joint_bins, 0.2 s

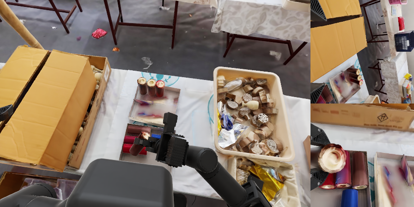R joints -16 -34 40 -134 -126 31 -74, 285 42 141, 20 57 -79, 9 -82 -57, 43. L joints 64 49 120 -135 84 76 -42, 266 435 446, 75 -32 -58, -39 -92 1, 108. Camera 99 -52 923, 44 9 -89, 20 -98 0

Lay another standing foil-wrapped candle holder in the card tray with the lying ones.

141 131 133 121 129 99 121 62 128 128 128 128 128 128 128 255
